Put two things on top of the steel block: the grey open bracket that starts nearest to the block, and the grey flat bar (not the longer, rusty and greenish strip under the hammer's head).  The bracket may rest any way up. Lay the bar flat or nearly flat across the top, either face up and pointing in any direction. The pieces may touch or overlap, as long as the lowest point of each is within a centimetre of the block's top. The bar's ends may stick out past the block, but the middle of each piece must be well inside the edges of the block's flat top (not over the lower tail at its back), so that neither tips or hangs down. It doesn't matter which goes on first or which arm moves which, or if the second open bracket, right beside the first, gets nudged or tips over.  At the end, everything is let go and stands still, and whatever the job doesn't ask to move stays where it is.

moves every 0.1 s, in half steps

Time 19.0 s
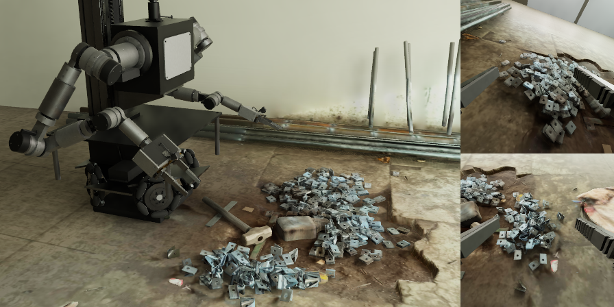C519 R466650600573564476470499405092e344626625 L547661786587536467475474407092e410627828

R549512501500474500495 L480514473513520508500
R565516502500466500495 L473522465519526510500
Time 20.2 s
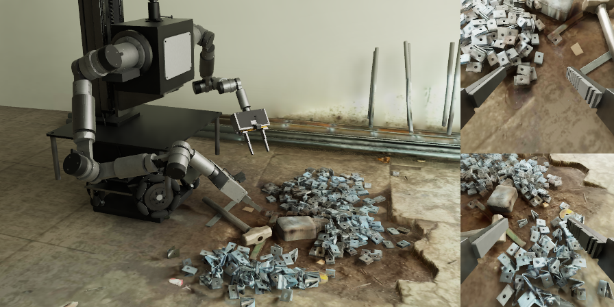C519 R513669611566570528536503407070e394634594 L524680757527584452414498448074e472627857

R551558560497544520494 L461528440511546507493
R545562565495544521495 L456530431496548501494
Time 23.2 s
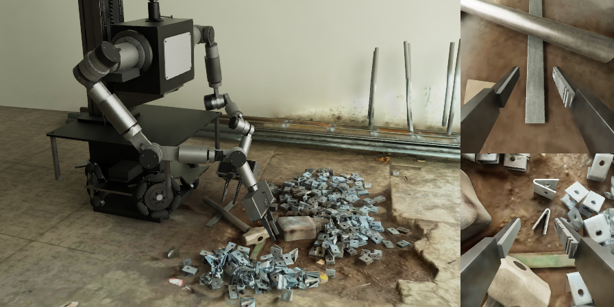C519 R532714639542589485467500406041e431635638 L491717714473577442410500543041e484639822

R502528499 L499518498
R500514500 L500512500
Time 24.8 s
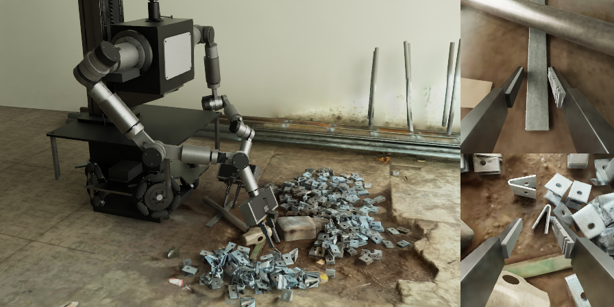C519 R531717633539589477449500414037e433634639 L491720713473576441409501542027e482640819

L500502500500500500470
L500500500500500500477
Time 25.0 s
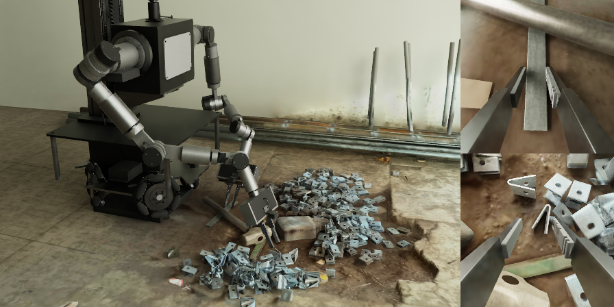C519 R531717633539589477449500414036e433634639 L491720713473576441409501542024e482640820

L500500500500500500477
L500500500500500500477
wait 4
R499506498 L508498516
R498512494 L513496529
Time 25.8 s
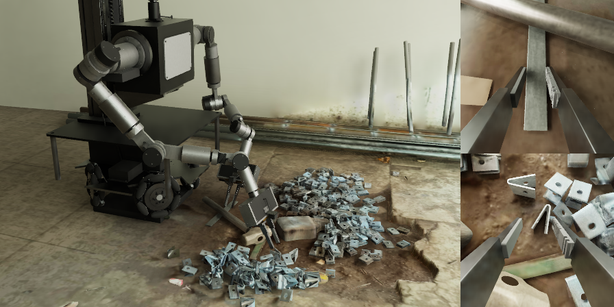C519 R531717633539589477449500414036e433634639 L492720715473576441410501543024e483640821

R497518497 L521498548
R499522498 L525500557
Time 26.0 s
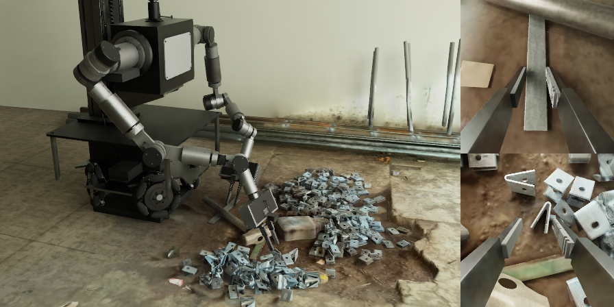C519 R531720633539589478449501414036e433634639 L494720720473577442410501543024e484638825

R499522498 L529502564
R500518500 L533502567
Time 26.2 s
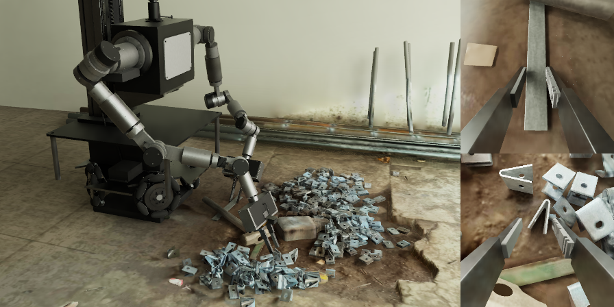C519 R531722632539589477449501414036e434634638 L497720727473577442410501543024e485637830

R500510500500500500463 L533500567
R500504500500500500463 L531500568
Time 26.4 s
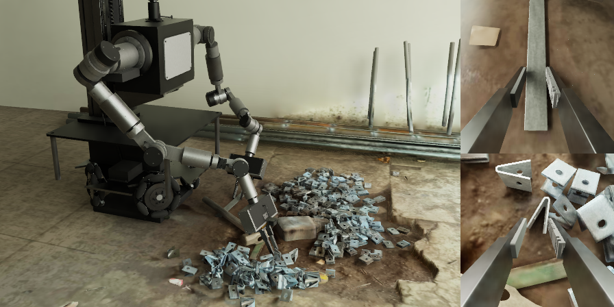C519 R531723632539589477449500414025e434634638 L501720734473577442410501543024e487635835

R501500502500500500474 L528502564
R500500500500500500477 L528502560
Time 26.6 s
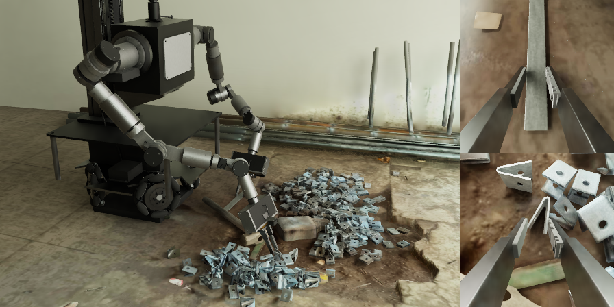C519 R531723632539589477449501414024e434634638 L504720740473577442410501543024e488632839

R500500500500500500477 L521502546
R500500500500500500477 L516502533
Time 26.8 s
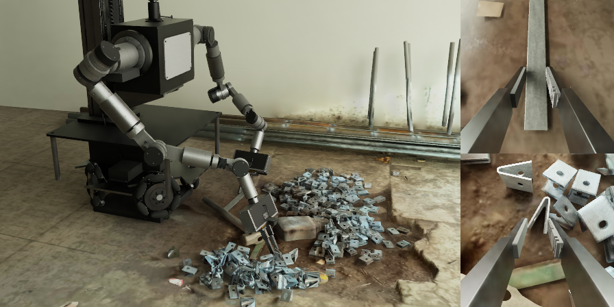C519 R531723632539589477449501414024e434634638 L506720745473577442410501543024e488631841

L508500516500500500517
L502500506501500502517
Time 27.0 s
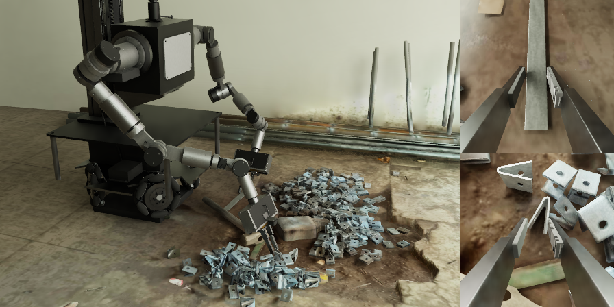C519 R531723632539589477449501414024e434634638 L506720746473577442410501543033e488631842

L500500500500500500513
hold
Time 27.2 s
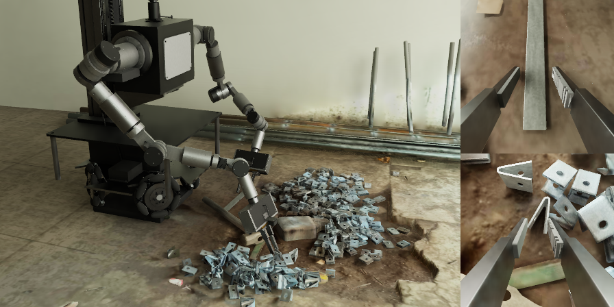C519 R531723632539589477449501414024e434634638 L506720746473577442410500543040e488631842

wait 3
L493492488
L486484473
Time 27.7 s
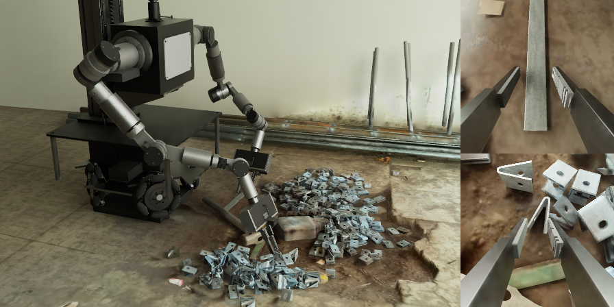C519 R531723632539589477449501414024e434634638 L506719745473577442409500542040e488631842

L479490459
L475498447
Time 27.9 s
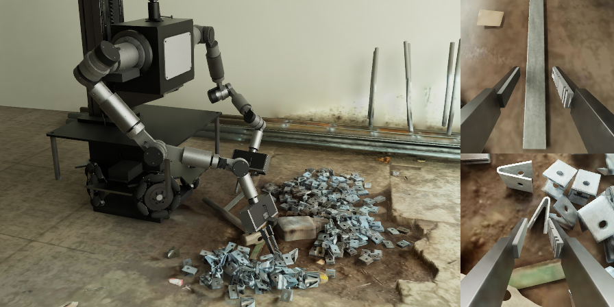C519 R531723632539589477449501414024e434634638 L503719740473577442409500542040e488632839

L481502458
L488502472
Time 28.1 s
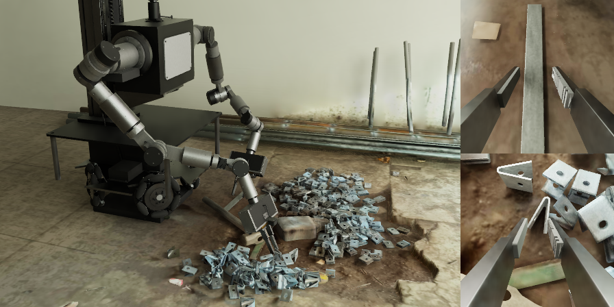C519 R531723632539589477449501414024e434634638 L501719736473577442410500543040e487634837

L495506487
L499508496
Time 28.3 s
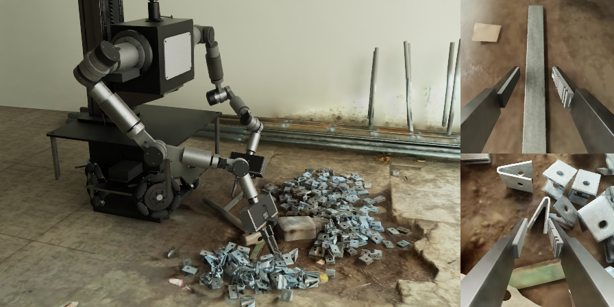C519 R531723632539589477449501414024e434634638 L501719735473577442410501543040e487634836

L500504500
hold
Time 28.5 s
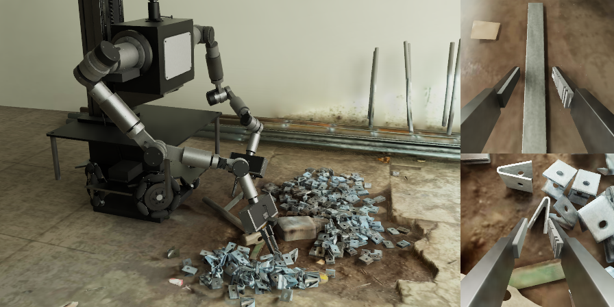C519 R531723632539589477449501414024e434634638 L501720735473577442410501543040e487634836

Le494504494
Le494504494
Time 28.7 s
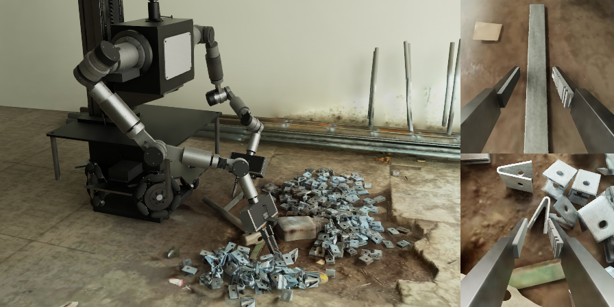C519 R531723632539589477449501414024e434634638 L501719735473577442410501543040e486634836

hold
hold
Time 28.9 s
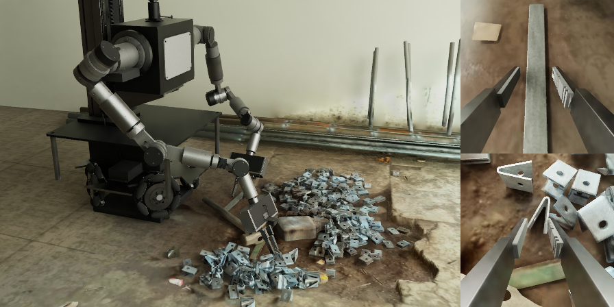C519 R531723632539589477449501414024e434634638 L501720735473577442410501543040e486635835

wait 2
L500502500
L499504498
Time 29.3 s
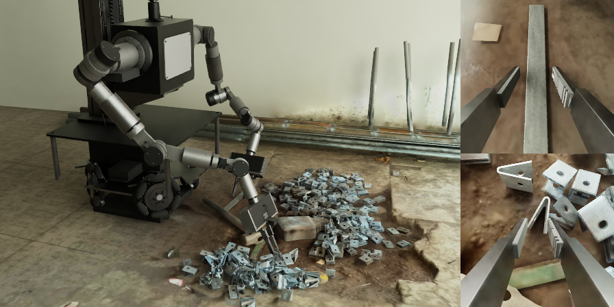C519 R531723632539589477449501414024e434634638 L501720734473577442410501543040e486635835

L500506500
L500506500
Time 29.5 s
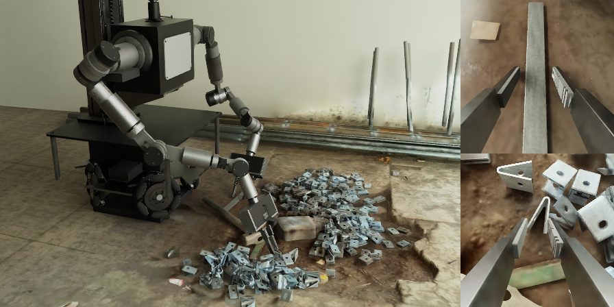C519 R531723632539589477449501414024e434634638 L501720735473577442410501543040e486635835

L500504500500500500460
L500500500500500500460
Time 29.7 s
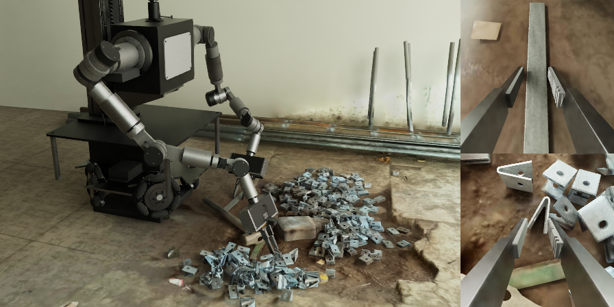C519 R531723632539589477449501414024e434634638 L501720734473577441410501543027e486635835

L500500500500500500470
L500502500500500500477
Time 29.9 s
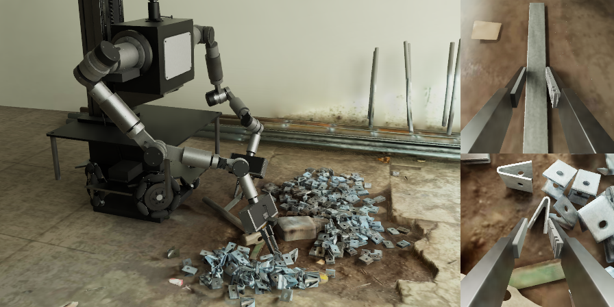C519 R531723632539589477449501414024e434634638 L501720734473577441410501543024e486635835

L500500500500500500477
L500500500500500500477
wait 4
R500482500 L500482500
R500462500 L500464500
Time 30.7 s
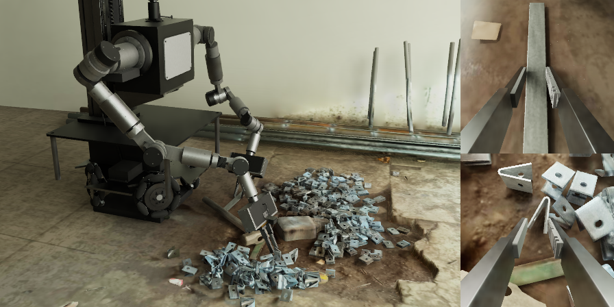C519 R531720632539589477449500414024e433634639 L501719735473577442410500543024e486634836

R501444502 L501438502
R501436504 L500420500
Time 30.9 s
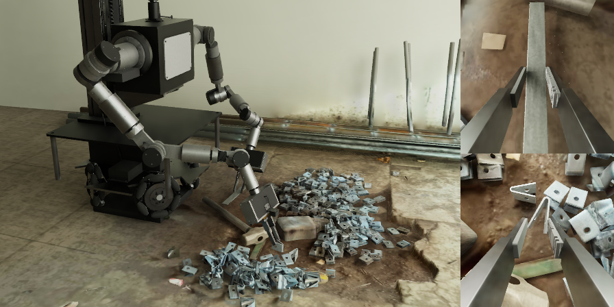C519 R532713633539589477449500414024e433634638 L501711735473577442409500542024e487633838

R502456506500484500490 L514420486500498500490
R505478507500468500490 L527422473
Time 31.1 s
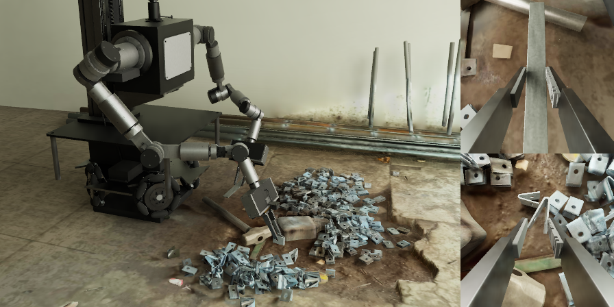C519 R533708633541589480457500410024e431635637 L502703734473577442409500542024e489632839

R505486507500458500490 L555444446500482500490
R505486509500452500490 L578468423500468500490
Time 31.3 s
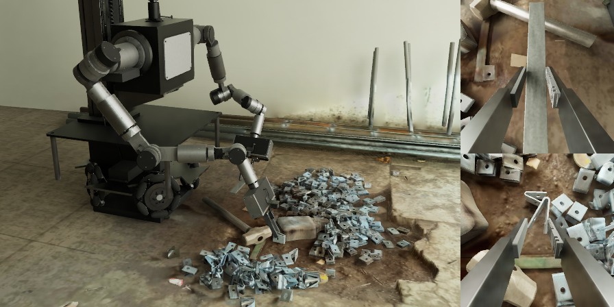C519 R533707634544589487473500404024e430636634 L509698727478577440406499534024e491633834

R505488509500450500490 L586486409499466498490
R504490511502450499490 L589494406499466498490
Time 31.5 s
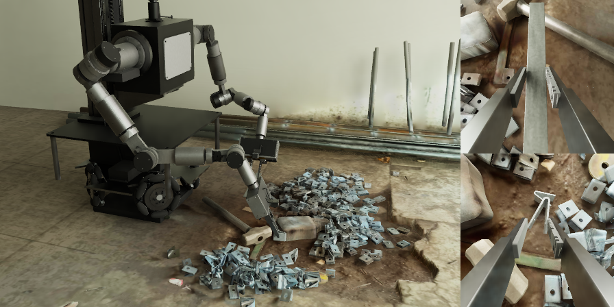C519 R533707636545589496492500400024e428636630 L518698718486578438402499521024e492635826

R505490509502458499490 L591494405497468499490
R505492507500466500490 L591494405497468499490
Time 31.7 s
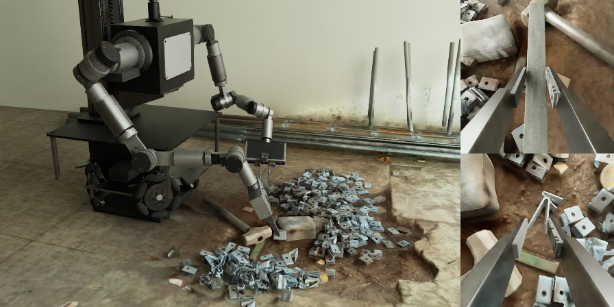C519 R533706637545589503507500400024e428636626 L528698708494577437400500509024e493636816

R504494505500478500490 L593494405500468500490
R501498504500486500490 L591494404500468500490
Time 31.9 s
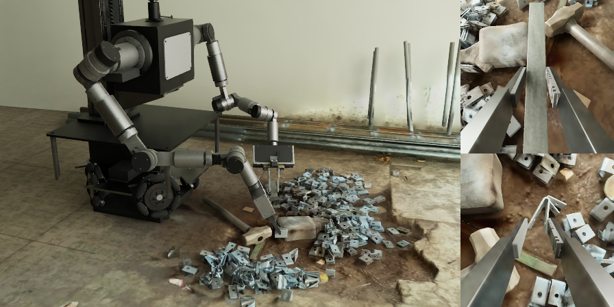C519 R534705637545589507514500401024e429636625 L538698699502578437400499496024e495635805

R501500502500494500490 L593492403497466499490
L591494404497466499490
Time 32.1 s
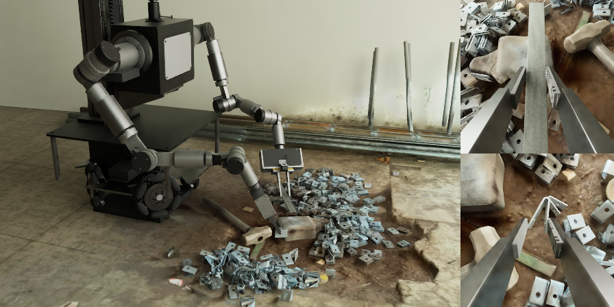C519 R534705638545589507516500401024e429636624 L548699689510578438401500483024e496633794

Re500500500 L552494443499482498490e516476437
Re500500500 L514490480e517488489
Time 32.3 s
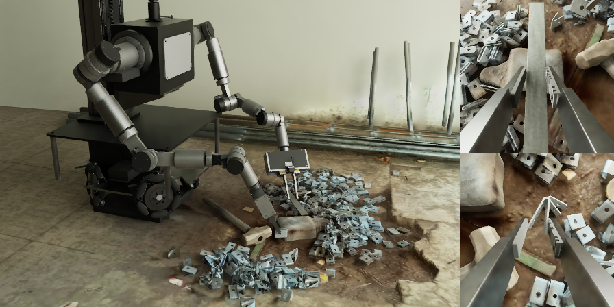C519 R534705638545589507516500401024e429636624 L552697684514577438402501479024e498631788

Re500500500 Le517492511
L522524477500492500490
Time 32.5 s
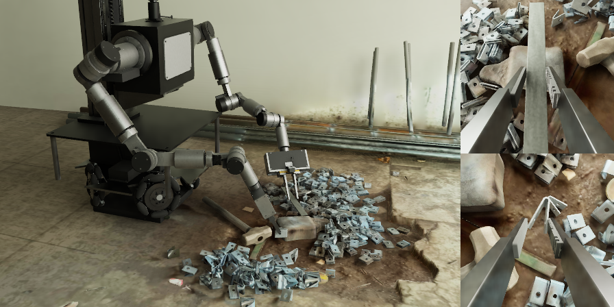C519 R534705638545589507516500401024e429636624 L553699684515577438403501477024e499630788

Re499500498 L522524477498492501490e514482474
Re500500500 L504502488e516488498
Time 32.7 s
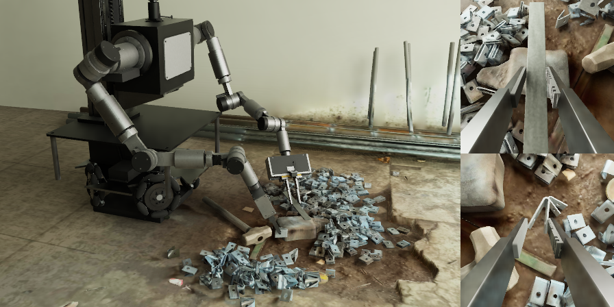C519 R534705638545589507516500401024e429636624 L554701682516577438403500475024e501628785

L524522479500494500490
Re500500500 L522524479500494500490e512476464
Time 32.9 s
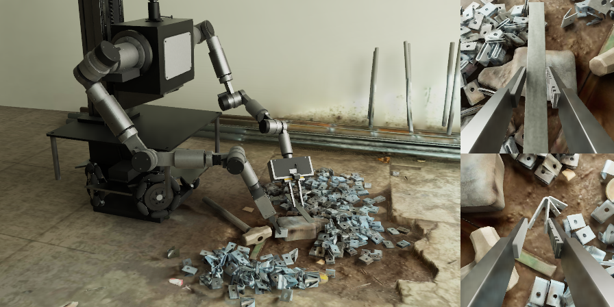C519 R534705638545589507516500401024e429636624 L557704680517577439404500473024e502626783

L507522485
L501540497
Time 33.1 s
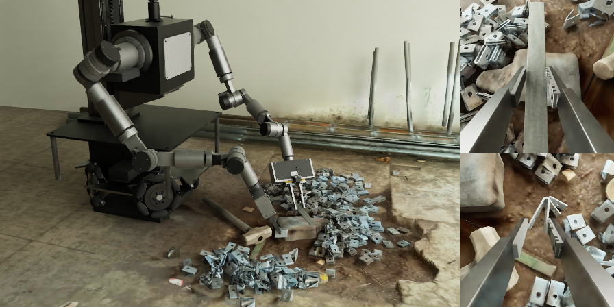C519 R534705638545589507516500401024e429636624 L558707679518577439404501473024e503624781

L500538500
L499530498
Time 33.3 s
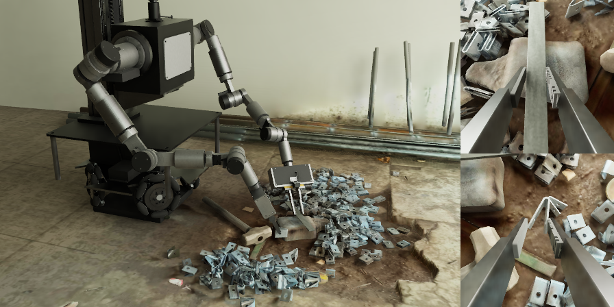C519 R534705638545589507516500401023e429636624 L557712680518577439404500473024e503624779

L501512496
hold
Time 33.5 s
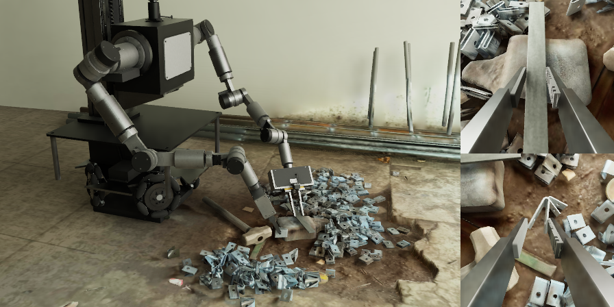C519 R534705638545589507516500401023e429636624 L557713680518577439404500473024e503623778

hold
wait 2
L504504499
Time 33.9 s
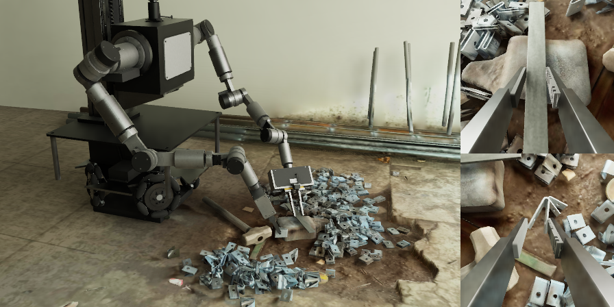C519 R534705638545589507516500401023e429636624 L557713680518577439404500473024e503623777

L505510496
L504510494
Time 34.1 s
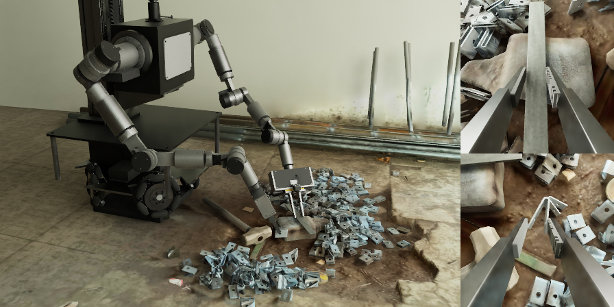C519 R534705638545589507516500401023e429636624 L558714679518577439404500473024e504621775

L503510497
L503504497500500500514
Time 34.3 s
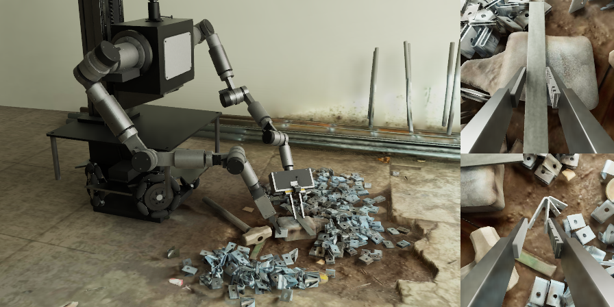C519 R534705638545589507516500401023e429636624 L558715679518577439404500473025e504620774

L502500499500498500514
L501498497500500500510
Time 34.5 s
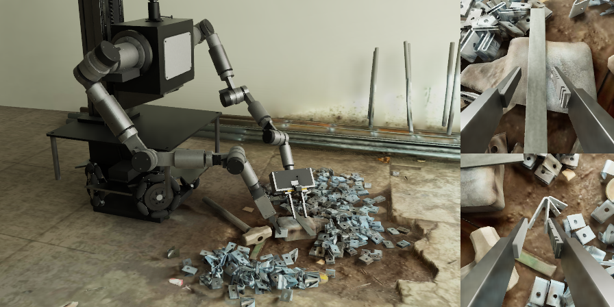C519 R534705638545589507516500401023e429636624 L558714678518577438404500472037e504619773

hold
hold
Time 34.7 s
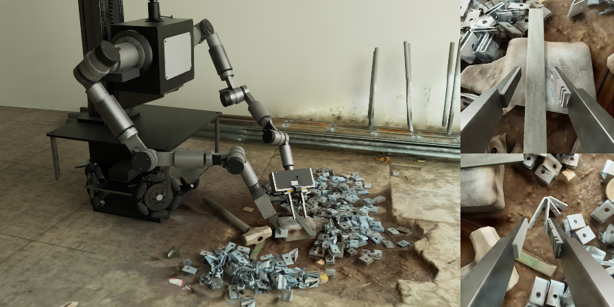C519 R534705638545589507516500401023e429636624 L558714678518577438404500473037e504619773

hold
L498484507
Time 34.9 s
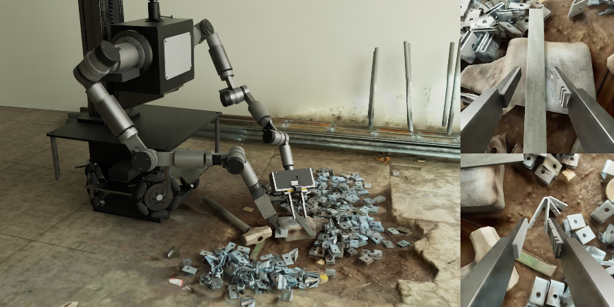C519 R534705638545589507516500401023e429636624 L558713678518576438404500472037e504620774

L496464512
R505498513500496500490 L488450538
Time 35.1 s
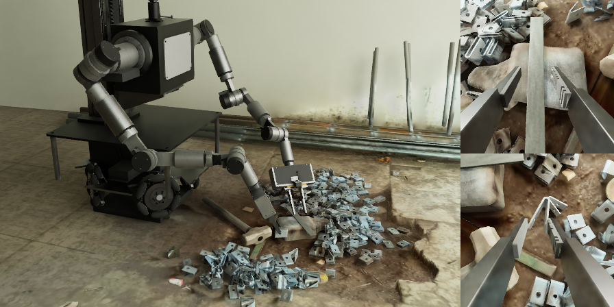C519 R534705638545589507516500401023e429635624 L558708679518576438404500472037e503624781

R510498526500494500490 L484436557
R517496547501492497490 L476448592
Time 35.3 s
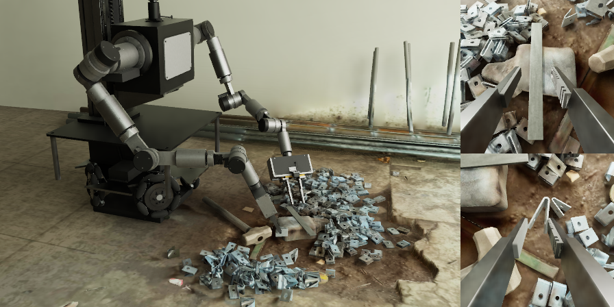C519 R535705641545589509518500402023e431635626 L556700686518576438404500472037e502629792

R523496564501488496490 L469460615
R529494585501484496490 L464470624
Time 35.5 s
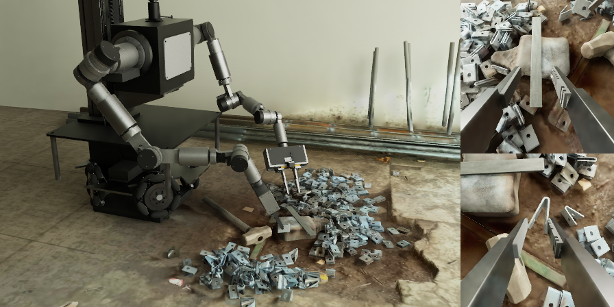C519 R538705648545588511523500403023e433634629 L552696698518576438404500472037e499633805

R533492599501482496490 L465468621e464520619
R532494595501482496490 L471472602
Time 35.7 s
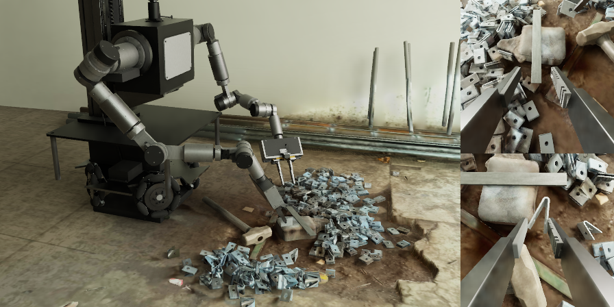C519 R541704659546588514530500405023e436632633 L549692710518576438404501472037e496634817

R529494585503484497490 L476480585
R521504565501488497490 L483488559
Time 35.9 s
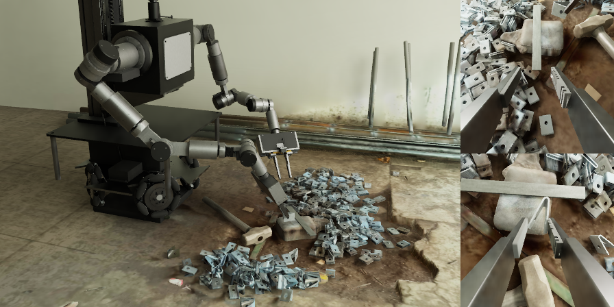C519 R544704667546587517535500406023e440630636 L547690718518577438404501472037e494634824

R518514549501492497490 L490492538
R509524524 L495496517
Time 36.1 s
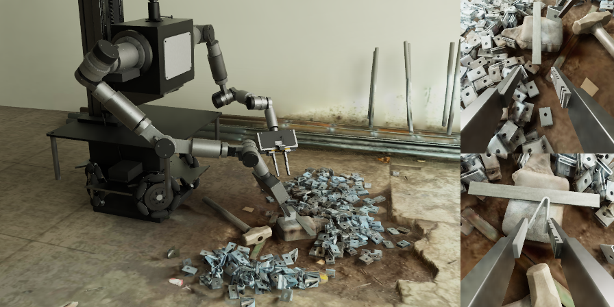C519 R545706671546587519537501407023e441629639 L546689721518577438404501473037e493634827

R503524508 L499502504
R500514500
